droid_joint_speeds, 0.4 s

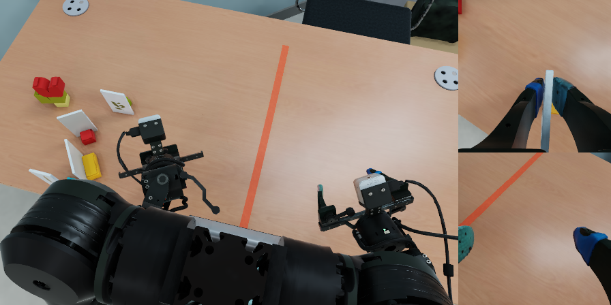R joints -42 31 12 117 17 22 -6, 229 -180 194, 80 39 -45, 49 -86 14, 92. L joints 24 1 4 118 9 35 56, 223 204 131, 52 36 -77, 51 -86 -6, 5. Camera -9 -5 797, 38 9 -92, 23 -97 0

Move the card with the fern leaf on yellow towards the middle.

[0.00, 0.00, 0.00, 0.00, 0.00, 0.00, 0.00, 0.00, -0.60, 0.09, 0.36, -0.40, 0.22, -0.16, 0.22, 1.00]
